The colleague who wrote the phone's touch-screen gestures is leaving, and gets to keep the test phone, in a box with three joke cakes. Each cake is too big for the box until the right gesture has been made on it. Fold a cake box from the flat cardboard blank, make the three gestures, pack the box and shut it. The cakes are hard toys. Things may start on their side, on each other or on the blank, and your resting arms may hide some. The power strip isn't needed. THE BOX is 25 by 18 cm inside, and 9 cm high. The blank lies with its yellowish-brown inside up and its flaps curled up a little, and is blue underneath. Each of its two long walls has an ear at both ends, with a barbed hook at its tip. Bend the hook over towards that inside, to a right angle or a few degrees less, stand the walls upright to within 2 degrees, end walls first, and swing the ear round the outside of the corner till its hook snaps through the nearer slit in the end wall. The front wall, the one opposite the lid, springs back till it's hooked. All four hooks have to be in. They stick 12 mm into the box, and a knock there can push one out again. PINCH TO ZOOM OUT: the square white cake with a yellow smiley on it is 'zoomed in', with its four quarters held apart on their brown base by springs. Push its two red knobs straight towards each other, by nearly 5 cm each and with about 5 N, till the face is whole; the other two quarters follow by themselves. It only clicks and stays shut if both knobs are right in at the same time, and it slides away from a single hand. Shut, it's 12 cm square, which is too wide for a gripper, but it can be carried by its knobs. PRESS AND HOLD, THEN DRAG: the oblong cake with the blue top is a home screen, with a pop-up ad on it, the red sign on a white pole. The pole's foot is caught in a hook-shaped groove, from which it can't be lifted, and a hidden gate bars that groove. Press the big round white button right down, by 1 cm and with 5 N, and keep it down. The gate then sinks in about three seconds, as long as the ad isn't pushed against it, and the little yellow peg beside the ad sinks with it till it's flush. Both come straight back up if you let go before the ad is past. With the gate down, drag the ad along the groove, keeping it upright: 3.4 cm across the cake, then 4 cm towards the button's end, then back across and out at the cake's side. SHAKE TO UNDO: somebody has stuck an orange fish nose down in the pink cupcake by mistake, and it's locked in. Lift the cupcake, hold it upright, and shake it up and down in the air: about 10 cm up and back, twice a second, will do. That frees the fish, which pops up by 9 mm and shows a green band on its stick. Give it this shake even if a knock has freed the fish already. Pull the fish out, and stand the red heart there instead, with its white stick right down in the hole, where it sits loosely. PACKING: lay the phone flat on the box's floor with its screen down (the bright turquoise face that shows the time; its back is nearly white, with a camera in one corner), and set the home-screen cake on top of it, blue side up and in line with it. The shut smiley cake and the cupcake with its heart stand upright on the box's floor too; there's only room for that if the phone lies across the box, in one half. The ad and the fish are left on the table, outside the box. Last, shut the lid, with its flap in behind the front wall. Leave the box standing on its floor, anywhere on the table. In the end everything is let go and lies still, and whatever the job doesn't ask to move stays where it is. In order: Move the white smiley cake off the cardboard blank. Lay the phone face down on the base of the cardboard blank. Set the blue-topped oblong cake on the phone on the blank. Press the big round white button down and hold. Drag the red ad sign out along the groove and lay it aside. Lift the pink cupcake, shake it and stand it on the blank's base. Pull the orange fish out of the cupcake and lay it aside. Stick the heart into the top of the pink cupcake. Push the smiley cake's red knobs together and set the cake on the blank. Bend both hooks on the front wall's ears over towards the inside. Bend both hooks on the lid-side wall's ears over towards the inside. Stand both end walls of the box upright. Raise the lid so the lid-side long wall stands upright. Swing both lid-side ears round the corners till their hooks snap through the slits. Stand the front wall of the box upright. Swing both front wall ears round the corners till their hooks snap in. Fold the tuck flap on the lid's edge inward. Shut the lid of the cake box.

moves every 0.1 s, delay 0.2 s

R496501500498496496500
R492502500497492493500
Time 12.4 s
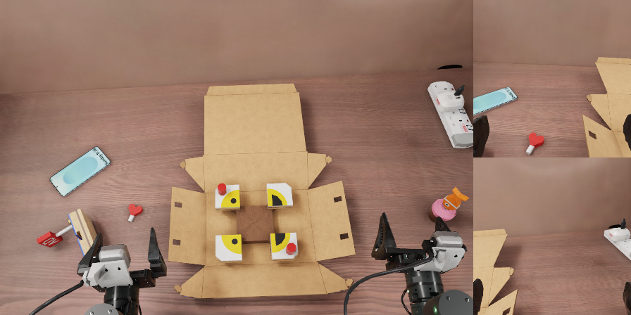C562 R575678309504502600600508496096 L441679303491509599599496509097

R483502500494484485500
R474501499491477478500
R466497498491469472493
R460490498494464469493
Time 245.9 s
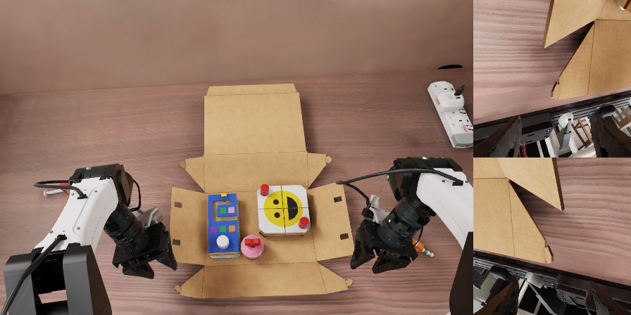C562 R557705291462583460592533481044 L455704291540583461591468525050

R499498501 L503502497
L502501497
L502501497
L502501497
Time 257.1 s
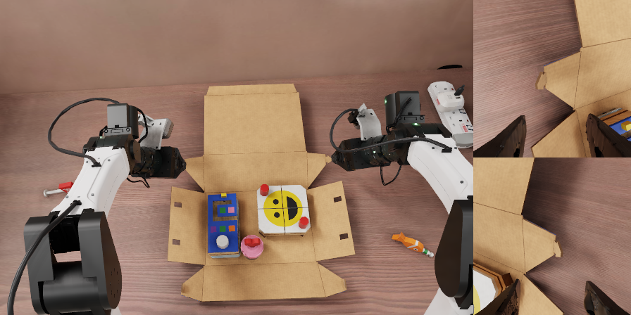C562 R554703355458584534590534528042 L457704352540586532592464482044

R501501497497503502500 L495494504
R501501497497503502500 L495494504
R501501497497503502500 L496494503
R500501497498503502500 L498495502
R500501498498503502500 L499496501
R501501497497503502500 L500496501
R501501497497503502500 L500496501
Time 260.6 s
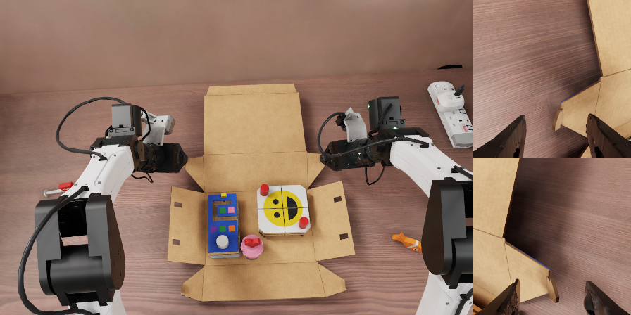C562 R550714361457583534590536527042 L457710359540584537591465480044

R497505496497503500500 L507516496496499500500
R498505496497503500500 L507515496496500500500
R499505496497503500500 L507516495495500500500
R499504496497502500500 L507516494495500500500
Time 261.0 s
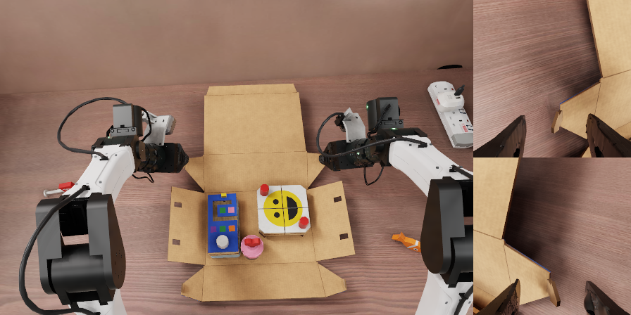C562 R549714361456583534589536527042 L457710360541583538591465480044

R499505496497503500500 L508516494495500500500
R499504496497503500500 L508516494495500500500
R499505496497502500500 L508516494495500500500
R499505496497502500500 L507516494495500500500
R499504496498502500500 L507516494495500500500
R499504496497503500500 L506515494495500500500
R499505496497503500500 L504513495496500500500
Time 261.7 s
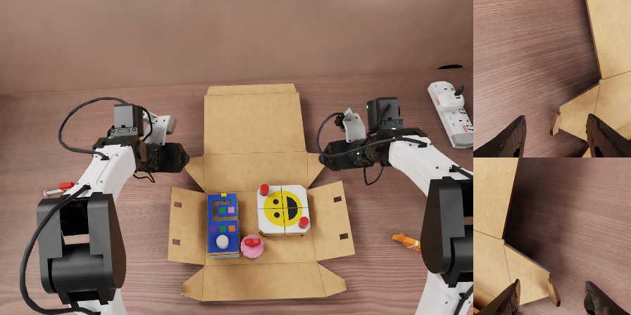C562 R549714361456583534589536526042 L458711360541583537591464480044

R499504496497503500500 L504513495496500500500
R499505495497502500500 L504513495496500500500
R499504496497502500500 L504512495496500500500
R499504496497502500500 L504512495496500500500
R499504496497503500500 L504510495497499500500
R499504496497503500500 L503508496497499500500
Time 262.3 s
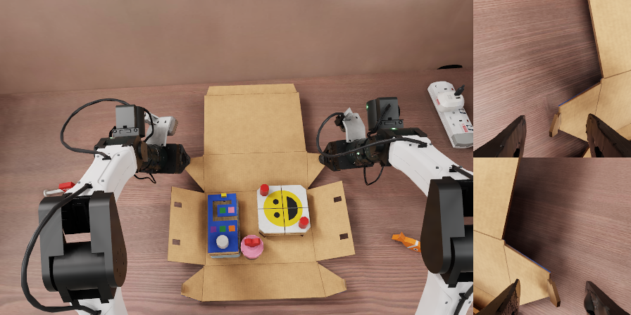C562 R549714361456583534589536527042 L458712360541584536591464480044

R499505496497503500500 L503508496497500500500
R499504496497502500500 L502508496
R499504495497502500500 L502508496
R499504496497503500500 L502508496
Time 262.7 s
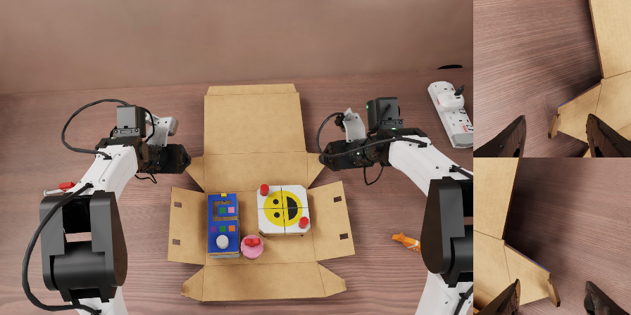C562 R549714361456583534590536526042 L458712360541584536591464481044

R499504496497503500500 L502507496
R499504496497502500500 L502508496
R499505496497502500500 L502507496
R499504496497502500500 L502507496
R499504496497503500500 L502508496
R498506494496504500500 L503511494496500501500
R498508492495505500500 L504514493495500501500
R498508492495505500500 L504513493495500501500
R498508492495504500500 L503512493496500501500
R499506494497502500500 L501506496
R500504496498501500500 L499503497499499501500
R500504496 L499503498
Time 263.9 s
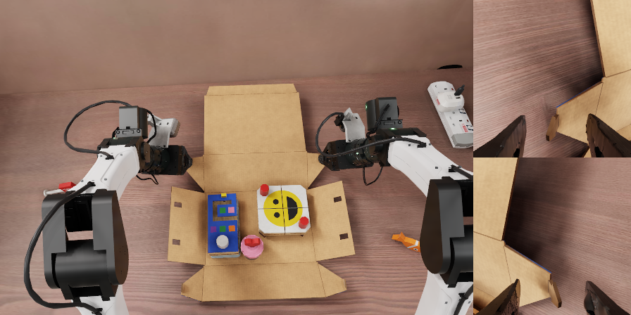C562 R549714361457583534590536525042 L459714359541584535591463481044

R500504496 L500503498
R499504496 L500503497
R499504496 L500503497
R500504496 L500503497
R500504496 L500503497
R500504496 L500503497
R499504496 L500503497
R500504496 L500503497
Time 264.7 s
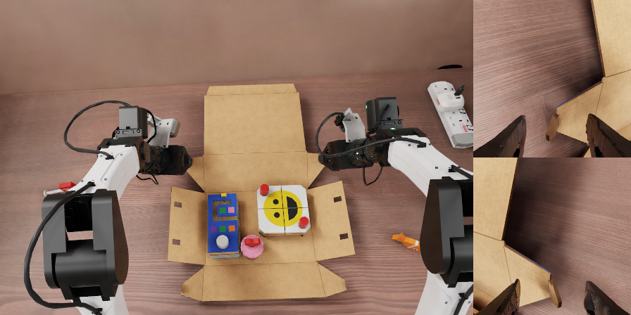C562 R549714361457583534590536525042 L459714359541584535591463481044

R500504496 L500503497
R500504496 L500502497
R500504496
R500504496
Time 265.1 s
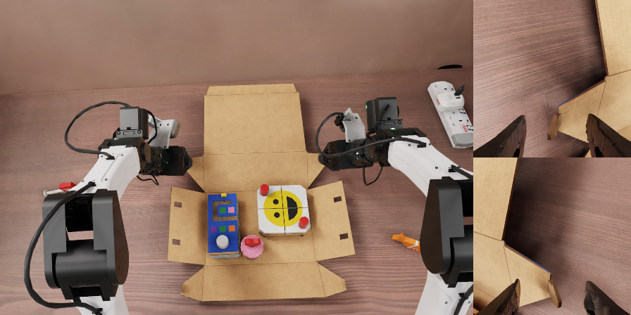C562 R549714361457583534590536525042 L459714359540585534591464482044

R499504496
R500504496
R500504496
R500504496
R500504496
R500504496
R500503497
R500501498 L500498501
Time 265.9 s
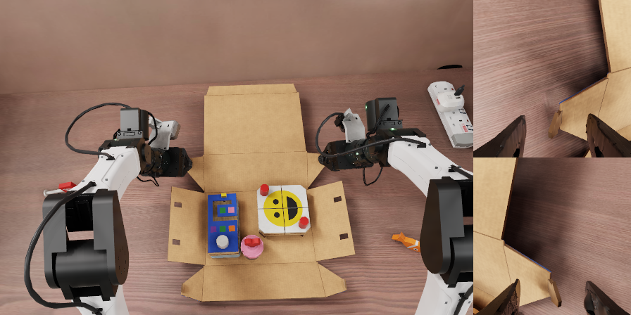C562 R549715361457584534590536524042 L459715358540585534591464482044

hold
hold
R499501499500500500460 L500498501500500500460
R499500499500500500460 L500498501500500500460
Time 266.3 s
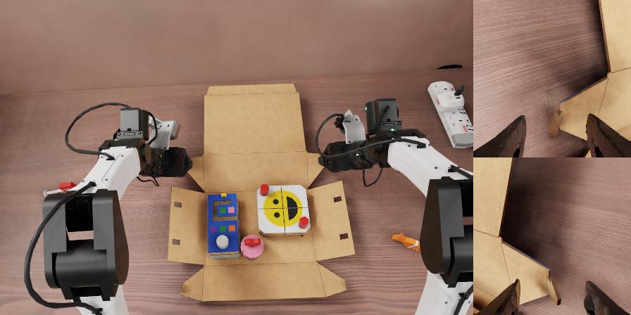C562 R549715360457584533590537524042 L459715358540585534591464482044

R499500500500500500481 L500498501500500500480
L499498501
L499498501
L499498501
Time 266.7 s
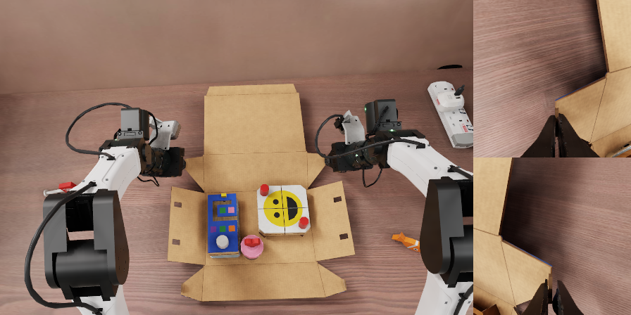C562 R549715360457584533590537524002 L459715358540585534591464482003

R500499500501502496498 L499498501501498503499
R500499500501504493498 L499498501501496507499
R500498499501508488498 L499498500501493512499
R500496498501510485498 L499497500501490515499
R500493497501511483498 L499497499502488517499
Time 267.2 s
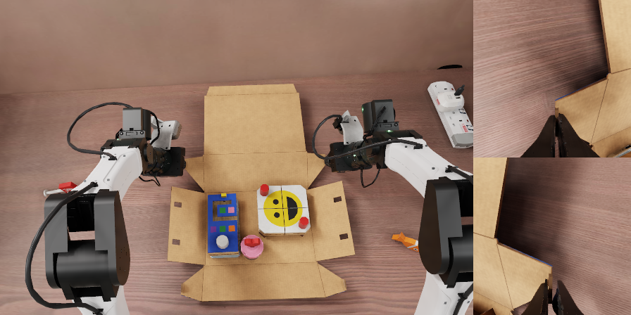C562 R549716360461586534592533521002 L459715358537586534593467484002

R500492497502511482498 L499497499502488518499
R501492497502511482498 L498497499502488518499
R501491496502511482498 L498497500502488518499
R501490496501509485498 L498496499502490515499
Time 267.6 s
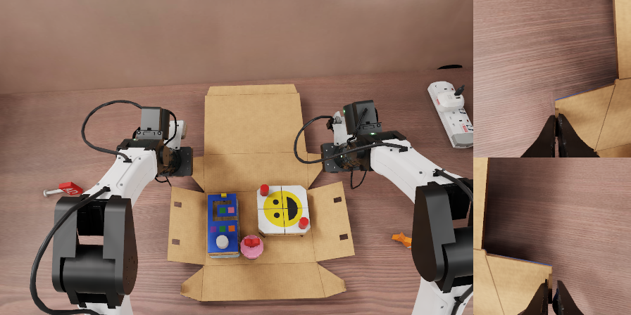C562 R549717360481590538598516511002 L460715358517591537599484494002

R501489498502507488498 L498496499501492512499
R500488499502504493498 L497495500501494508499
R500489500502501496498 L497495501501496504499
R499489501 L498495502501498502499
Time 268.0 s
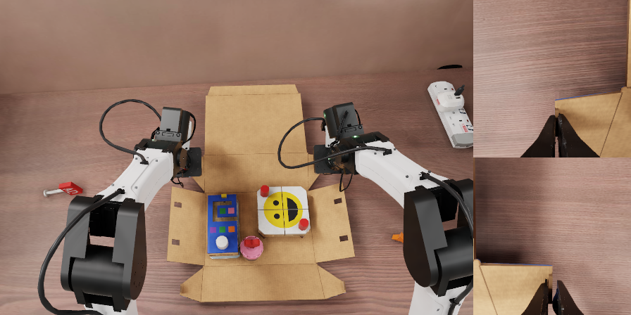C562 R549717360498592540600502502002 L461715358501592539600499502002

R499489501 L498496501
R499488501 L498496502
R499489501 L498496501
R499489501 L498496501
R499489501 L498496501
R499489501 L498496501
R499489501 L498496501
R499489501 L498496502
R499490502 L498496502
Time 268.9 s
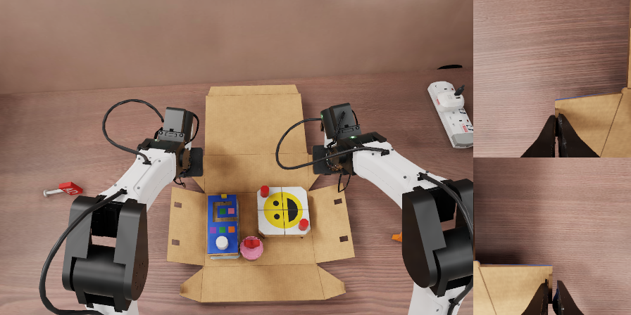C562 R549717359500592540600500501002 L461715358499592539600500503002

R499492503 L498496502
R499493503 L498497502
R499493504 L498497502
R499494504 L498497502
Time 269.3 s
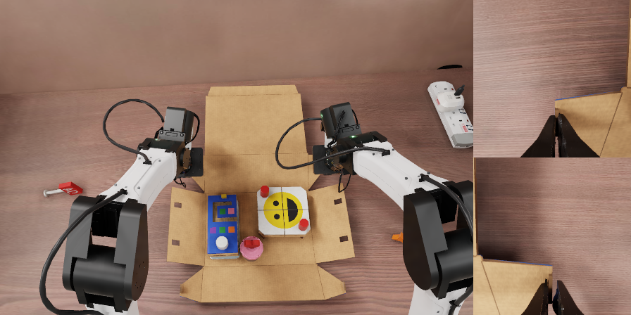C562 R549716359500592540600499501002 L461715358498592538600501503002

R499494504 L498497502
R499494504 L498497502
R499494503 L498497502
R499494504 L498497502
R499494503 L498497502
R499495503 L499498502
R499495503 L499498502
R499495503 L499498502
R500495503 L499498502
R500495503 L500498502
R499495503 L500498501
R499495503 L499498501
R500495503 L499498502
R500495503 L499498501
R499493504 L500498501
R499491505 L500498501
R499491506503499500498 L499498502
R500492506503499500498 L499498502
R500495504 L500498502
R500497503502499500498 L500498502
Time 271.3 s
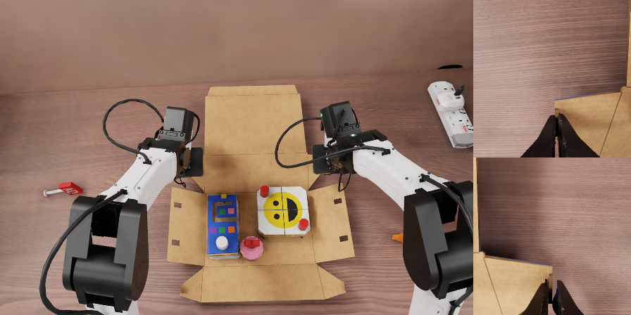C562 R549715358501592539600499501002 L460715358498592538600501503002

R500497503 L500498502
R500497503 L500498502
R500497503 L500498502
R500497503 L500498501
R500497503 L500498501
R500497503 L500498501
R500497503 L500498501
R500497503 L500498501
R500498502 L500498501
R500498502 L500498501
R501498502 L500498501
R501498502
R501498502
R501498502
R501498502
R501498501
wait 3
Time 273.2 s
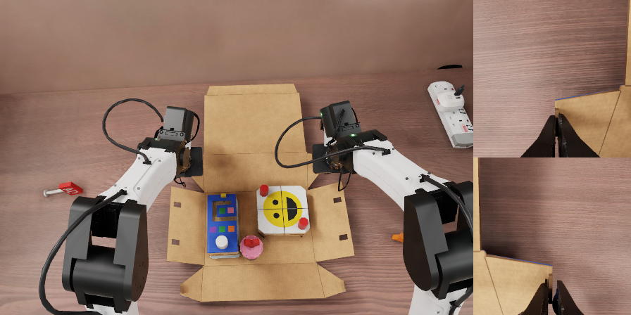C562 R548715359500592540600499501002 L460714358497592538600501504002

hold
R501500500500500499528 L501501501500500500529
R501500500500500499528 L501501500500500500529
R501501499499501500518 L501502500500500500518
R501503498 L501506497
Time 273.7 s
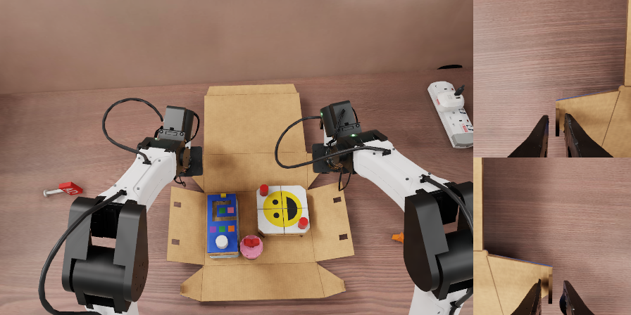C562 R548714359500591541600499503020 L460713358497592539600502504021

R501504498498503501500 L501508496
R501504498498503501500 L502509496497501499500
R498491495500505499500 L505495492498499501500
R495477493501506497500 L507482489499498502500
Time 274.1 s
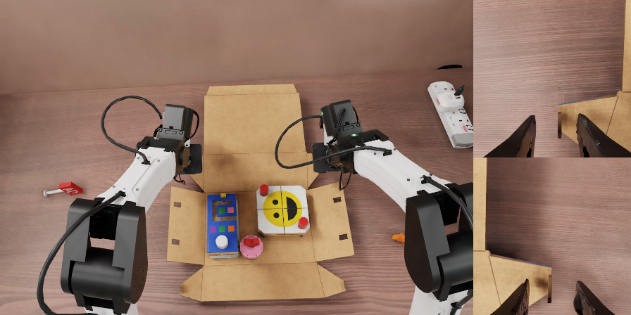C562 R548713360500591542600498504029 L460712359496591541600502505030

R500474477498506503500 L502478474497498497500
R507476466495507509500 L496481463494498491500
R517486448491504522509 L486495443489501478509
R524497435487501533509 L479510427484505467509
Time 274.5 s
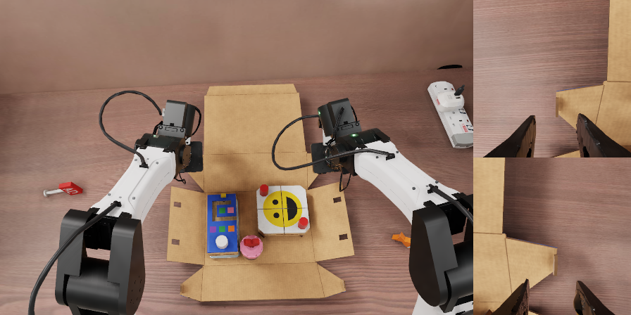C562 R548706355502590543600496505029 L460703356494590543600503506030

R522511428485498541511 L478525419482508460511
R512517427486494546507 L489529420483512455507
R500518435487492544508 L502530428486514456507
R494514444490491542505 L508525438489514458500
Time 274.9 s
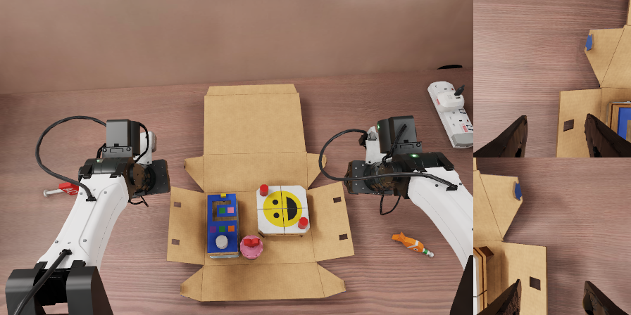C562 R561703336480591535598522499042 L447699337517592536597478509043

R489505463495492533500 L514515455494512466500
R489501476497494526500 L515511469497510473500
R488500488498496518500 L517512479497507480500
R490504492496498513500 L516515483495505485500
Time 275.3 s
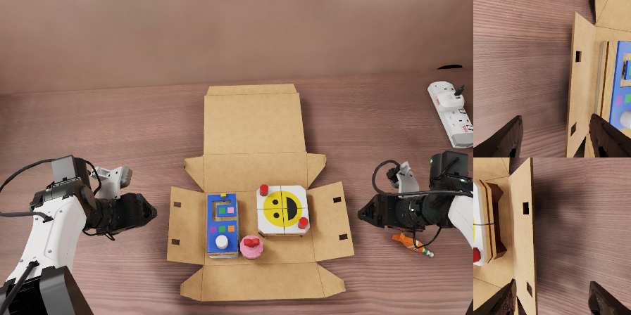C562 R565708320451584524586550499048 L443704321545585526587451507048

R491506493494500510500 L515515485493503488500
R492508493493501509500 L513516485492502489500
R494508493493502509500 L512517486492501489500
R494508493492503508500 L512517486492500489500
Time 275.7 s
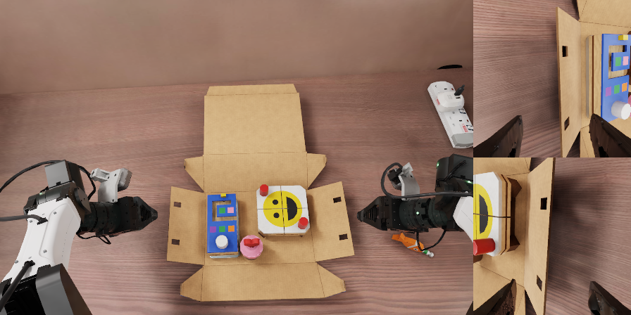C562 R564706319443579525582557507048 L444703320553580527583445499048

R494509493491503508500 L511516486492500490500
R494509493491503508500 L511517485491500490500
R494509493491503508500 L511517485491500490500
R494508493492503508500 L511517485491500490500
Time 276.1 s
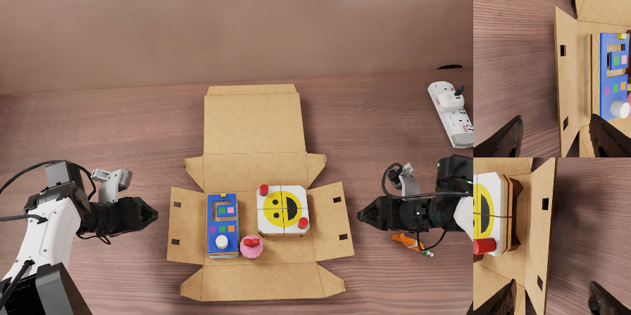C562 R564706319443578525582557507048 L444703320554580527583444498048

R494508493492503508500 L511517485491500490500
R494508493492503508500 L511516485491500490500
R494508493491503508500 L509513488493500492500
R494508493491503508500 L506506494497500495500
R494508493492503508500 L505504496498500496500
R494508494492503508500 L504504496498500496500
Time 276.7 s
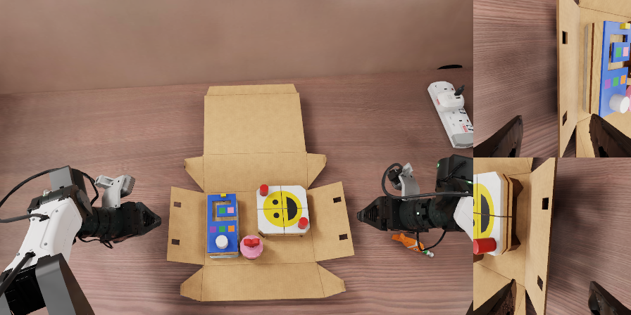C562 R564706319443578525581558507048 L446706317558578522580440501048

R494508493492503508500 L504504495497500497500
R494508493491503508500 L504505496497500497500
R494508493491503508500 L503505496497499497500
R494508493492503507500 L504505496497500497500
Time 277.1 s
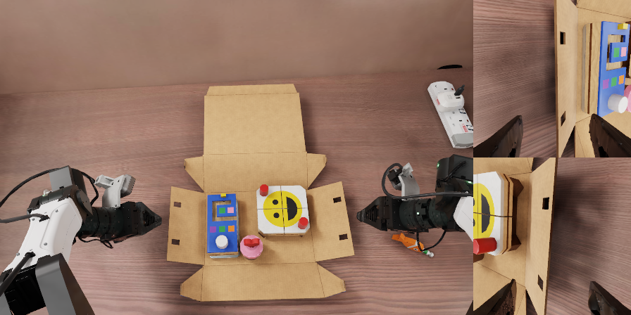C562 R564706319442578525581558507048 L446706317559578522579439501048

R495508494492503507500 L504505496497500497500
R494508493492503507500 L504505496497500497500
R494508493491503508500 L503504496498499497500
R494508493491503508500 L503504496498499497500
R494508493492503507500 L503504496498500497500
R495508494492503507500 L503503497498500498500
R494508493492503507500 L502503498
R494508493491503508500 L502503498
R494508493491503508500 L502503498
R486519491489503508500 L511514495496500497500
R477531489487503509500 L520525493494500496500
R471539490486503510500 L526533494493499496500
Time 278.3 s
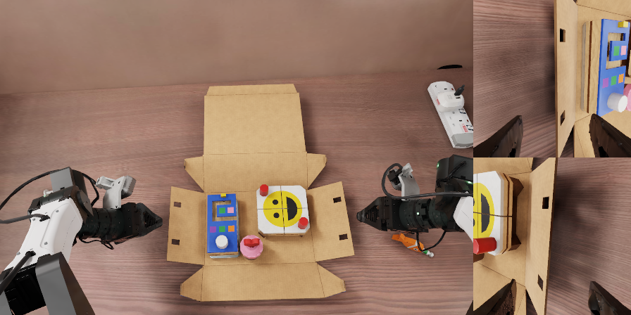C562 R564706319442578525581558507048 L446706317560577522579439501048

R468539492485504510500 L529534496493499496500
R470532494486505508500 L528527498494498497500
R471527493486506506500 L527522497494498498500
R474506495490506500482 L524500499497498504482
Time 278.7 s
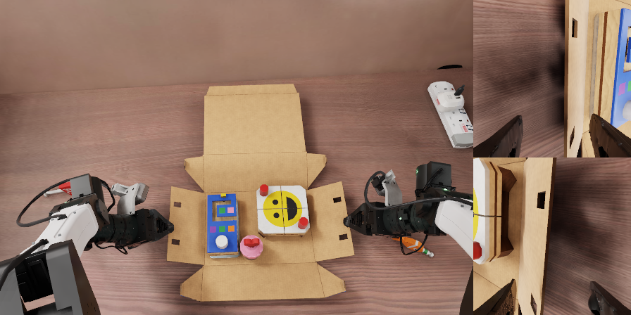C562 R558715319441578522581559509048 L451715317561577520578438502048

R478488497493507495482 L521482501501497510482
R480476502496508484490 L518471506504497522491
R480471508498508476500 L516467511505496530500
R477477509498508471500 L519473511503495534500
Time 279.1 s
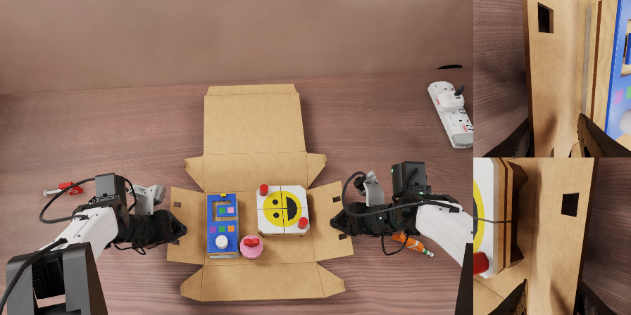C562 R549716319446581521584554508031 L460716317557580518582442502031

R478484508498510468500 L521476514504495536500
R482491506498511470500 L519483512504495533500
R484496506498511473500 L517489511504495530500
R489501508498511480505 L510493511504494522505
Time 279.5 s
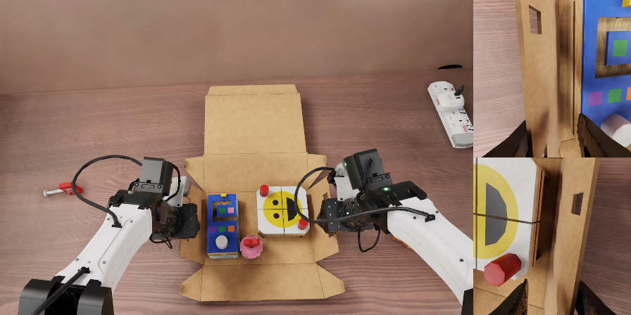C562 R541708318475594521597523511030 L468710316525595516597475499031

R491502507499510486505 L508493511505494516505
R493502507499508493500 L506493511505496509500
R495502506499507497500 L506492510505497504500
R495503505498506500500 L506492510505498501500
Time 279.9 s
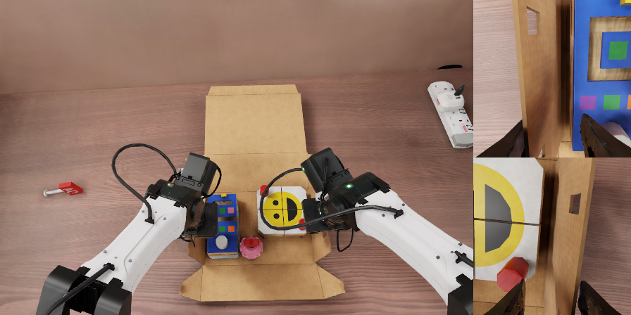C562 R538706318498597523600500507035 L471710317501599516600499501036

R495504503497505501500 L507492509504499501500
R495504503497505501500 L507492509504499500500
R494505502497505501500 L507492509504499500500
R494505502497505501500 L507492509504499500500
